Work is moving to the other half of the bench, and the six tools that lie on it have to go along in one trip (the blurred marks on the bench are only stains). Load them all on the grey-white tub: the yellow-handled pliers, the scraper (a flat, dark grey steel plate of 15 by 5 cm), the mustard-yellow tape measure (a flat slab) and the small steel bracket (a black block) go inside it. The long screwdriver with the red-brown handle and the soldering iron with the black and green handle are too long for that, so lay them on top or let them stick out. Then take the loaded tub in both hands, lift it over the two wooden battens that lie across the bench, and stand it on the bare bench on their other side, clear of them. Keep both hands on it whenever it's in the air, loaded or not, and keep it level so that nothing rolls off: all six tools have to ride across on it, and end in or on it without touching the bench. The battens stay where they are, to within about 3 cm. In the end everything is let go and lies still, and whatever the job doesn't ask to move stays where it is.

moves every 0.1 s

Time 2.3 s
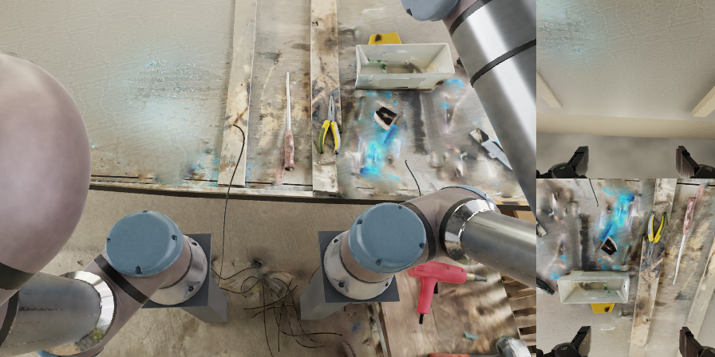C562 R572594389501588547400500502088 L360594388501554584400502499087

R497513501498500500482 L511509500497498500488
R494526502496501500482 L523517501494495500488
R487551504492502500482 L544533501489491499488
R482571505489502500490 L562546502485487499490
R478588506486503500495 L576557502481484498500
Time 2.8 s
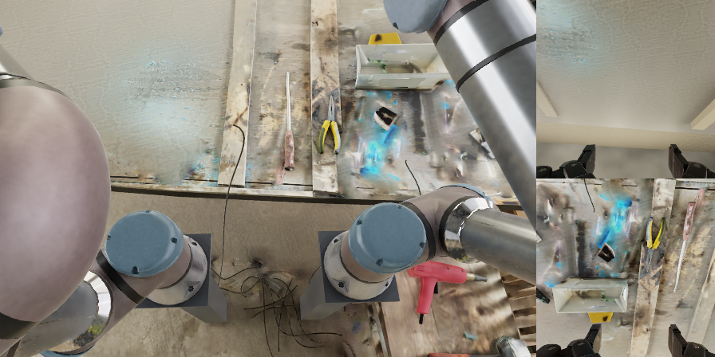C562 R570604390502591542400501503070 L369601388496561579400503493075

R475599507484503501500 L585564501479482497500
R474606507483504501500 L590568500477481496500
R473609507483504501500 L592570500477481496500
R473611507482504501500 L593570499477481495500
R473611507482504501500 L593570499477481495500
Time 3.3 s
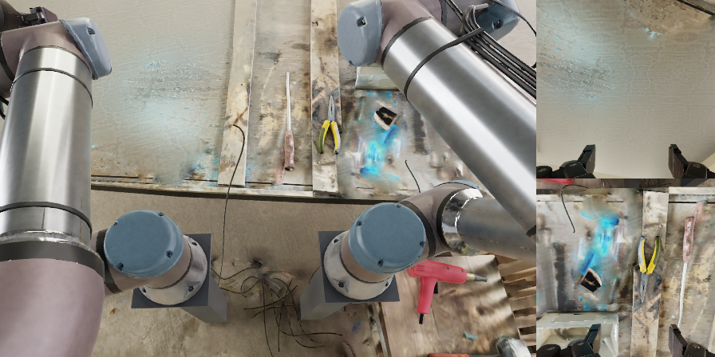C562 R562635393502596526400500507070 L397621389486579560404504473075

R473611506482504501500 L593570500478481494500
R473611506482504501500 L593570500478481493500
R473608506483504501500 L594570500478481492500
R474605505484503501500 L595570500479481492500
R478589504486503501500 L595571500479481491500
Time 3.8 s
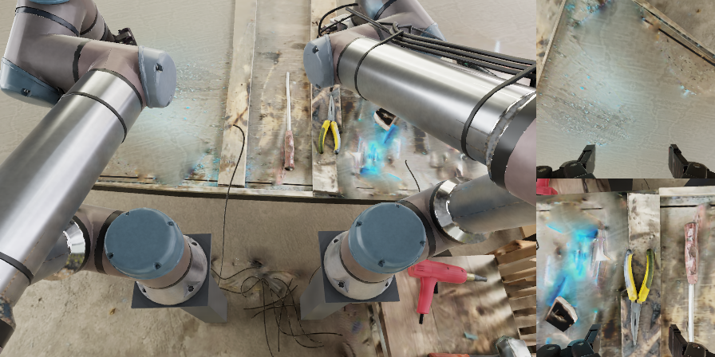C562 R554668395501600508401500511070 L425643389484592537411503454075

R482574503489502501500 L596571500479481490500
R488550502492502501500 L596571500479481489500
R493531501495501501500 L597571500479481487500
R496517500 L595569501480481487500
R498509500 L593566501482482486500
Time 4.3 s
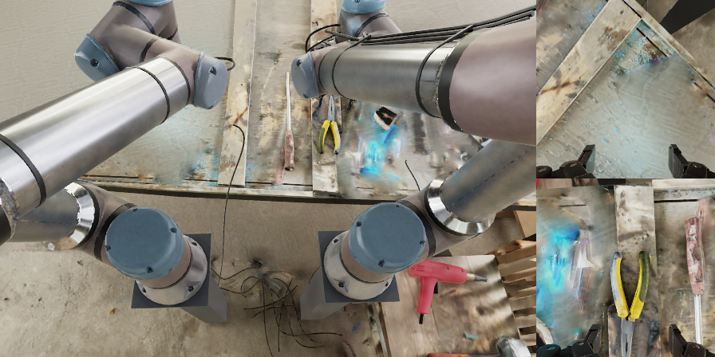C562 R550683396500600500401500512070 L454664389491599513422501438075

R500504500 L579556501485485488500
R500502500 L566547501488487490500
L545532501492491493500
L528519501495494496500
L515510501497497497500
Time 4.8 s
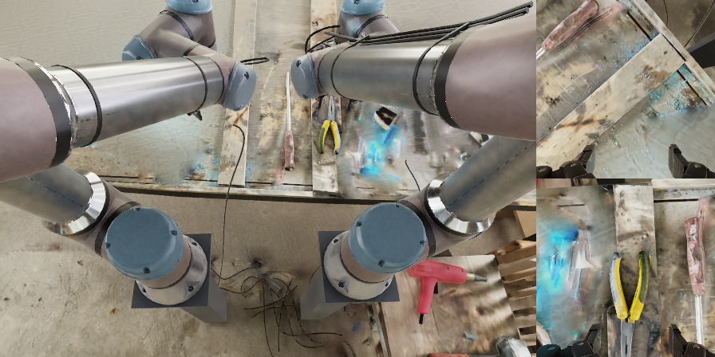C562 R550683396500600500401500512070 L472677389499600501430500428075

L507504501
L504502501
L502500501
hold
hold
